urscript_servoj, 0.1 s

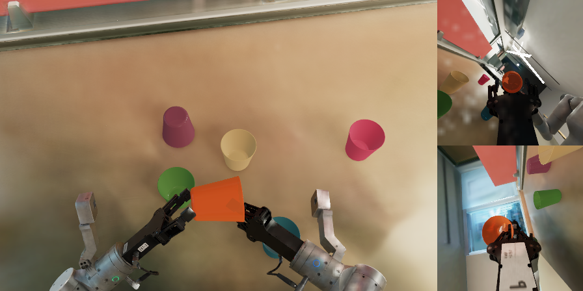R joints -14 11 -8 -119 119 28 -22, 424 -37 201, 72 69 0, -14 14 -98, 5. L joints -5 30 23 -92 -80 19 -50, 429 48 235, 40 -83 39, -70 0 71, 69. Camera 177 32 974, 43 -7 -90, -16 -99 0
servoj([-0.2507, 0.1853, -0.1442, -2.0803, 2.0743, 0.4915, -0.3868]) # right
rq_move(235) # right
servoj([-0.0933, 0.5231, 0.3990, -1.6011, -1.3934, 0.3280, -0.8675]) # left
rq_move(4) # left

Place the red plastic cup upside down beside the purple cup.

rq_move(255) # right
servoj([-0.0994, 0.4977, 0.4198, -1.6134, -1.3839, 0.3265, -0.8378]) # left
rq_move(101) # left
